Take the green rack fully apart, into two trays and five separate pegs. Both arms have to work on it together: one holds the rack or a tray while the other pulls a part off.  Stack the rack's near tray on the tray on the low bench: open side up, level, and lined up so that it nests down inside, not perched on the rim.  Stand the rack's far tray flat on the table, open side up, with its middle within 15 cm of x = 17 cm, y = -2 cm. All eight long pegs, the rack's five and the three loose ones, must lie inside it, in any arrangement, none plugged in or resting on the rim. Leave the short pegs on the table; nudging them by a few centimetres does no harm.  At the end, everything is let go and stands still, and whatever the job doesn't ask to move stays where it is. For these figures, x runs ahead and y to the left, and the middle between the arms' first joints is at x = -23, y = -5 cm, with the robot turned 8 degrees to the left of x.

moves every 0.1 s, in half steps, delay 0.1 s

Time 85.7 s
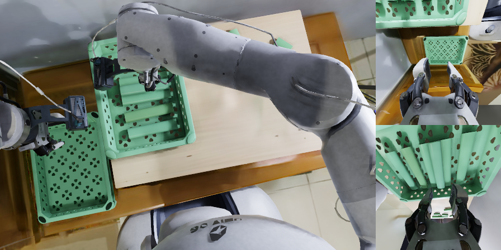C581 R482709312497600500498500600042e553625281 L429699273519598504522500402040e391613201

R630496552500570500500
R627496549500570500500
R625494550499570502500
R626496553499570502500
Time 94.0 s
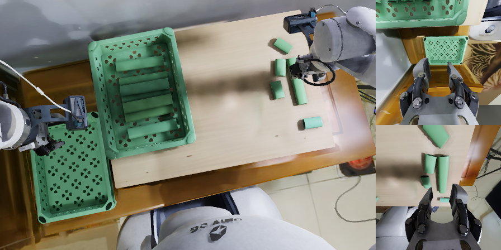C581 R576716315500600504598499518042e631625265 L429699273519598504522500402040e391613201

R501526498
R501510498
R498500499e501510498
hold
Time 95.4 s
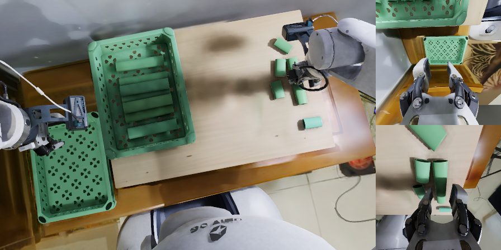C581 R576727315500600504598500518042e629630266 L429699273519598504522500402040e391613201

R501508498
hold
hold
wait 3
R500500500500500500460
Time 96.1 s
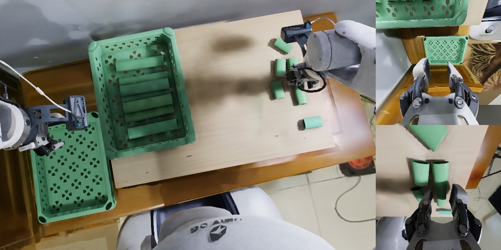C581 R576728315500600504598499518042e629630266 L429699273519598504522500402040e391613201

R500500500500500500460
R500500500500500500472
R500500500500500500473
R500500500500500500473
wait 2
R500472500
R500444500
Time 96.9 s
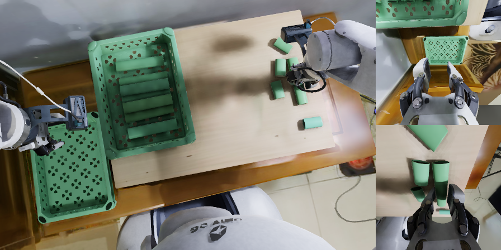C581 R576727315500600503598500518028e629630266 L429699273519598504522500402040e391613201

R493410504502498501490
R485392502502494501490
R434422490504470501490
R390460477504450501490
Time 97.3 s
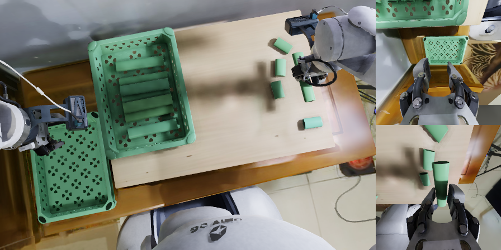C581 R573711314500600502597499523028e630625266 L429699273519598504522500402040e391613201

R365486461499438502490e438504554
R365494461502438501490e425508555
R362500458500438500490
R362500458500436500490
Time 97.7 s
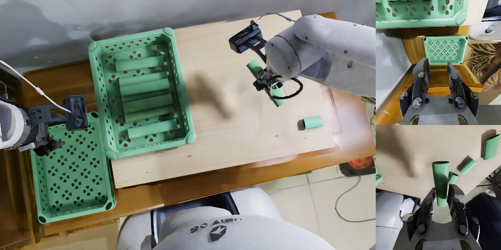C581 R543708305499600502575500566028e614624277 L429699273519598504522500402040e391613201

R365498463500438500490
R365498461500438500490
R365498463501440502490
R364500461501440502490
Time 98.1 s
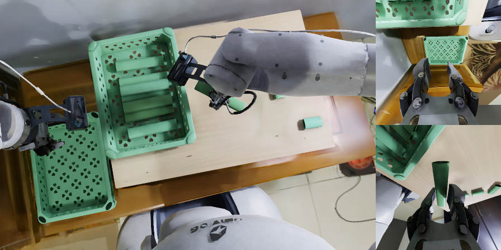C581 R519708298498600501542500591028e594624284 L429699273519598504522500402040e391613201

R365500461500440500490
R364500461500438500490
R372508467502444501490
R382518468502450501490e377504471
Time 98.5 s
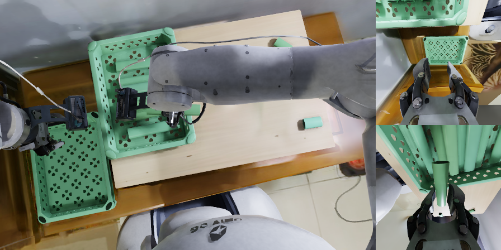C581 R488708289497600500492500600028e567625285 L429699273519598504522500402040e391613201

R432546482500472500490e422514476
R480570498501492498490
R505568506
R501550496
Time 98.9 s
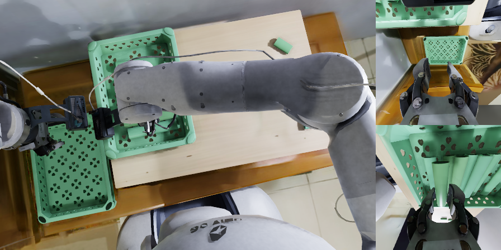C581 R479719287497600500480500598028e554628281 L429699273519598504522500402040e391613201

R501526498
R500508500
hold
hold
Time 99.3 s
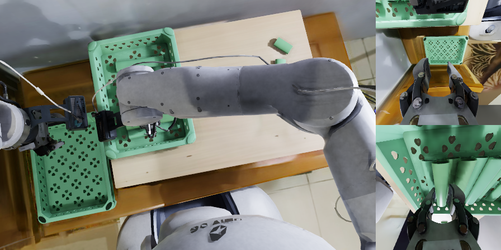C581 R479722287497600500480500598028e553631281 L429699273519598504522500402040e391613201

hold
R500500500500500500515
R500500500500500500515
R500500500500500500512
hold
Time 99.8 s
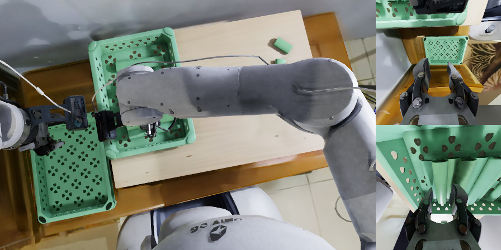C581 R479722287497600500480500598041e553631281 L429699273519598504522500402040e391613201

hold
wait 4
R500476500
R500454500
R506426502500500506500
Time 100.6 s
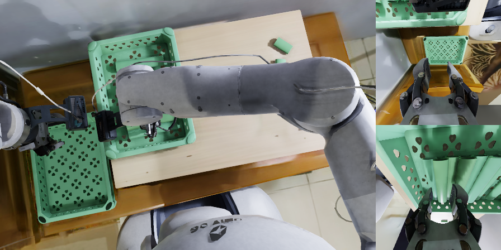C581 R479720287498600499479500598042e555629281 L429699273519598504522500402040e391613201

R516410503500502508500
R555426506497504522500
R586448505495506536500
R613468505493508538500
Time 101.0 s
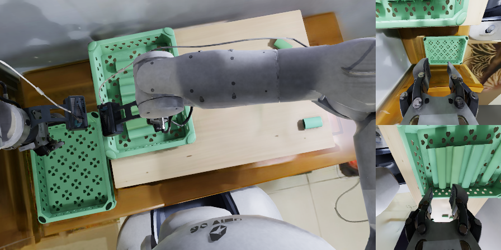C581 R490705288482598498483499599042e576623284 L429699273519598504522500402040e391613201

R611474498492506539500
R603480498493506536500
R595484497495506532500
R568488498496504522500e605526444
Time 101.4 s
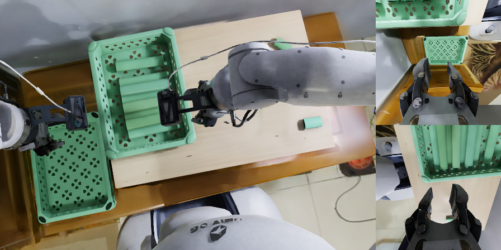C581 R508700289458591495487499599042e607624281 L429699273519598504522500402040e391613201

R545496495496504513500e565524459
R514496494498502508500
R505498497
hold
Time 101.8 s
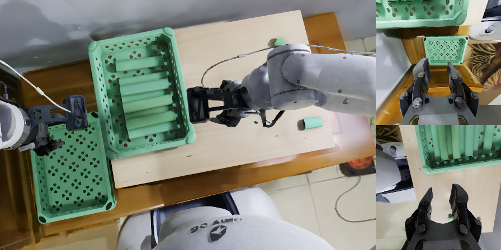C581 R516699289451587495489500599042e621627273 L429699273519598504522500402040e391613201

hold
hold
hold
hold
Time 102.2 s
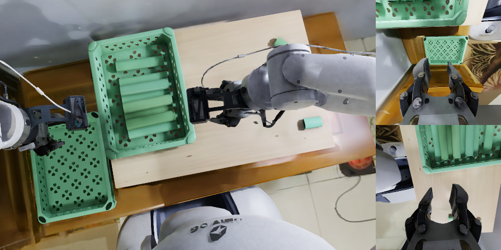C581 R516699289451587494489500599042e621627273 L429699273519598504522500402040e391613201

hold
hold
hold
hold
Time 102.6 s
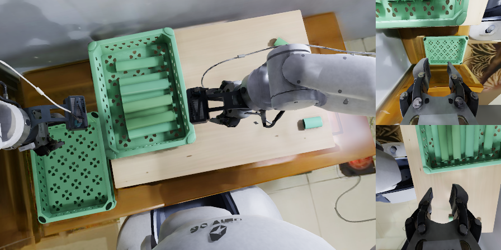C581 R516699289451587494489500599042e621627273 L429699273519598504522500402040e391613201

hold
hold
hold
hold
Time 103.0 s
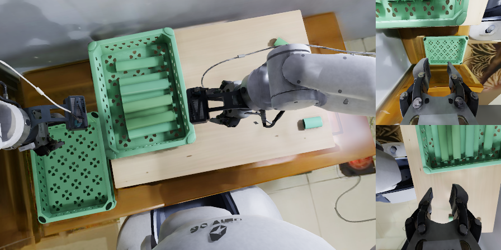C581 R516699289451587494489500599042e621627273 L429699273519598504522500402040e391613201

done
